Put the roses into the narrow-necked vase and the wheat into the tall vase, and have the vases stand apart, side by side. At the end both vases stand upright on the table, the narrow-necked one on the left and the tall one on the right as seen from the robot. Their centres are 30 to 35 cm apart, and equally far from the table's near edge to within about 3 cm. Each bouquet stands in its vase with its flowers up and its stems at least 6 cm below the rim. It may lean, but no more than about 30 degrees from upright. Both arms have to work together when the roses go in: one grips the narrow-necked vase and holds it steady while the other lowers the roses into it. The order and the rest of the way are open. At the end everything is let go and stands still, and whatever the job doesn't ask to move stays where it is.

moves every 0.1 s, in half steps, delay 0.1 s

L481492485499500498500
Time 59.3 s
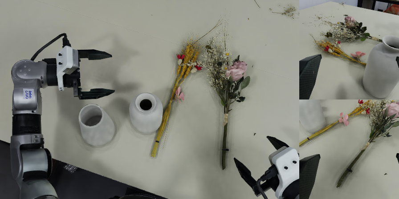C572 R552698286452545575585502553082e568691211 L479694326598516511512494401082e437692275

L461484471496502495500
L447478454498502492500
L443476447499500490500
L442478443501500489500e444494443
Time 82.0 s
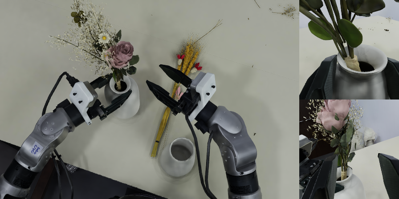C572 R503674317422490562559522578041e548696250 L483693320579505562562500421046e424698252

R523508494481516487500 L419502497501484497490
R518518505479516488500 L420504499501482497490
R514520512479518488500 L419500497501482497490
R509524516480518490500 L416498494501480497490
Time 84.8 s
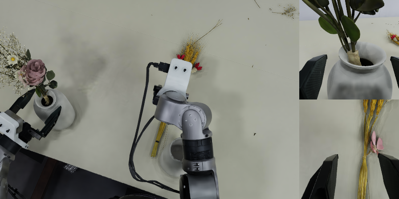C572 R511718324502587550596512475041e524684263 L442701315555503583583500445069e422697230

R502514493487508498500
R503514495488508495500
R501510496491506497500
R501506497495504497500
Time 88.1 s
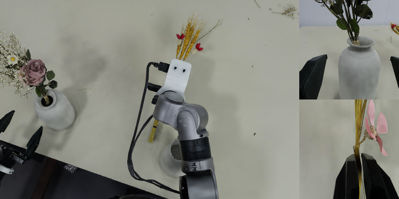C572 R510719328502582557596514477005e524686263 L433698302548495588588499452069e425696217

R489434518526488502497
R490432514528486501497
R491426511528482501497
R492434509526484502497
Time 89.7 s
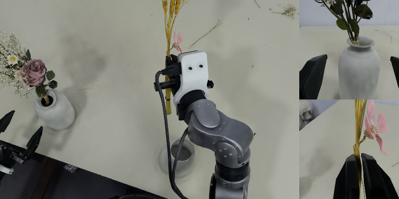C572 R509671326464529589593515533005e540685261 L433698302548495588588499452069e425696217

R494446435533466510497
R489450428533466512497
R498454423533470512497
R503456419532472513497
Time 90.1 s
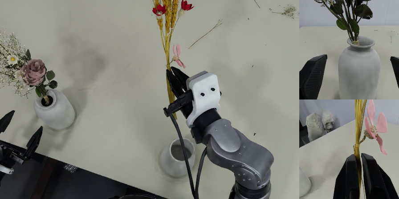C572 R508664314446511583584511553005e549688255 L433698302548495588588499452069e425696217

R504466442522480510497
R506470441522482510497
R509476443520482510497
R512480439520484510497
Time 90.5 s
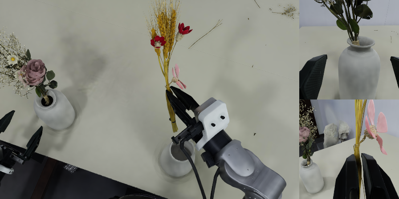C572 R507660302435498576576506565005e553692250 L433698302548495588588499452069e425696217

R510482461515490508497
R511486469511494507497
R512490473509494508497
R512492473509496508497
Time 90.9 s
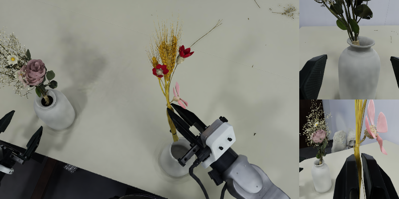C572 R507658295429491570570502571005e555695245 L433698302548495588588499452069e425696217

R512492477508496506497
R512492484506498506497
R513496487504498505497
R513496487504500505497e510506478
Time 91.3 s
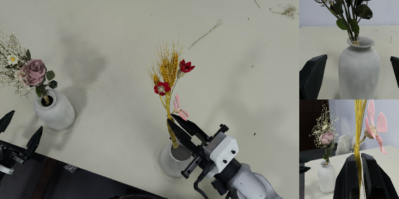C572 R507657291427487567567500574004e556697242 L433698302548495588588499452069e425696217

R513496487504500505497
R511496488504498507497
R508496493502498506497
R513496500
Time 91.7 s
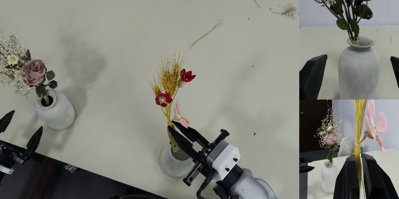C572 R507657288425484564565498576004e557698240 L433698302548495588588499452069e425696217

R515498506499504504497
R513498506
R513498506497504505497
R513498506497504503497
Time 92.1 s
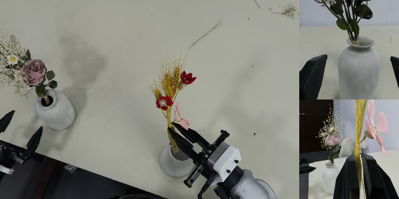C572 R507656288425483564565498576004e557698240 L433698302548495588588499452069e425696217

R510500505
R505502503
hold
hold
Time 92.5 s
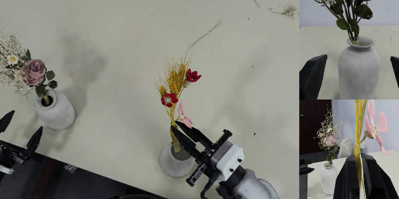C572 R509656288426483565566499575004e557698239 L433698302548495588588499452069e425696217

hold
R508510506500494500497
R516518510500488500497
R518530511502492499497
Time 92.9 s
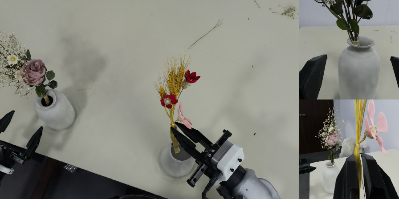C572 R510658289424483562563501577004e556699237 L433698302548495588588499452069e425696217

R510540505
R507556496504498499497
R505566490
R505562488506498500497
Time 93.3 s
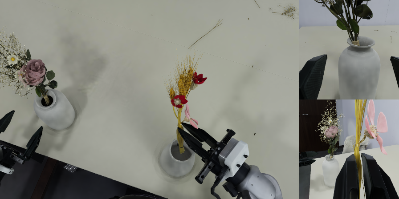C572 R513669289423484562562503578004e555704230 L433698302548495588588499452069e425696217

R504560486508498499497
R505562488508498499497
R505560488508498498497
R501540491508498498497
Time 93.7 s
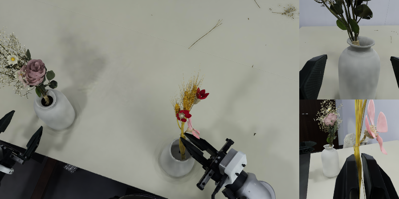C572 R515681287423482562562503578004e551709220 L433698302548495588588499452069e425696217

R499530490506498498497
R499526490
R499526490
R498522492
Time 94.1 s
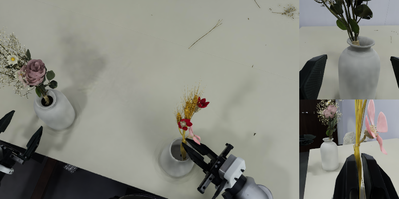C572 R516687287423482562563501578004e548711216 L433698302548495588588499452069e425696217

R496518493
R496514493
R496512493
R496512493
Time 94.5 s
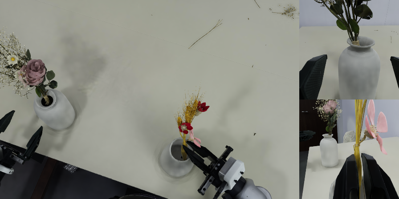C572 R516690286423482562563501578004e547711214 L433698302548495588588499452069e425696217

R496512493
R496506493
R494500494502498499539
R492496494502498499539
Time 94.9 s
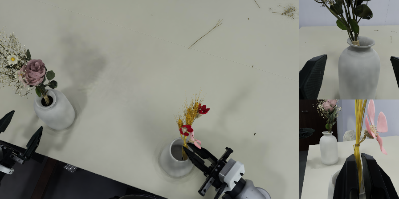C572 R517692286423482562563501578014e546711213 L433698302548495588588499452069e425696217

R492496494502498499528
R492496494504496499508
R492496494
R494496496
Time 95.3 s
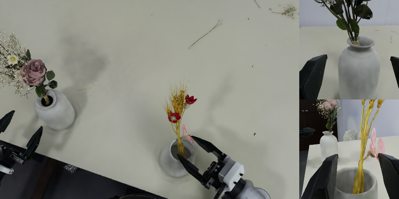C572 R516692285423482561562500578042e546711213 L433698302548495588588499452069e425696217

R497496497
hold
hold
hold
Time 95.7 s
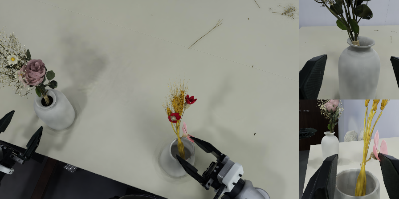C572 R516692285422481560562499579042e546711212 L433698302548495588588499452069e425696217

hold
R522500484501506502500
R541500470501510502500
R539496472501508502500
R534492476504506501500
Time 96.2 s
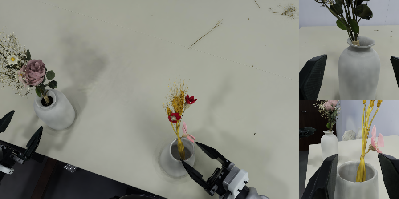C572 R520692281425481563564501576042e546711208 L433698302548495588588499452069e425696217

R531494479503506501500
R533496479503508501500
R528496483503506501500
R523496486
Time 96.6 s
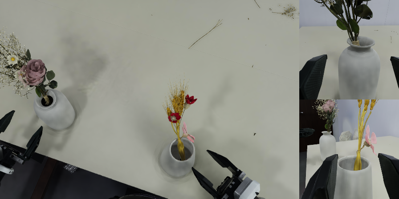C572 R525692278427480566567500574042e546710204 L433698302548495588588499452069e425696217

R519498487502504499500
R520500489
R520500489500504500500
R518500490
